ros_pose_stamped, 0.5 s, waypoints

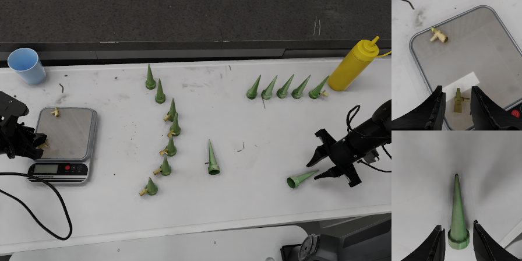R 208 -376 51, -12 32 -94, -94 -34 0, 28. L 312 296 84, 47 -29 -83, -53 -85 0, 25. Camera 2 5 718, 44 -11 -89, -8 -99 9
right_pose: {position: {x: 0.2079, y: -0.3758, z: 0.0509}, orientation: {x: -0.807, y: 0.566, z: 0.141, w: 0.098}}
right_gripper: {position: 0.0277}
left_pose: {position: {x: 0.3124, y: 0.2956, z: 0.0844}, orientation: {x: 0.919, y: -0.266, z: 0.280, w: 0.079}}
left_gripper: {position: 0.0249}

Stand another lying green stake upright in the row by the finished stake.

right_pose: {position: {x: 0.2055, y: -0.3713, z: 0.0160}, orientation: {x: -0.809, y: 0.562, z: 0.139, w: 0.103}}
right_gripper: {position: 0.0282}
left_pose: {position: {x: 0.3124, y: 0.2955, z: 0.0845}, orientation: {x: 0.919, y: -0.266, z: 0.280, w: 0.079}}
left_gripper: {position: 0.0242}
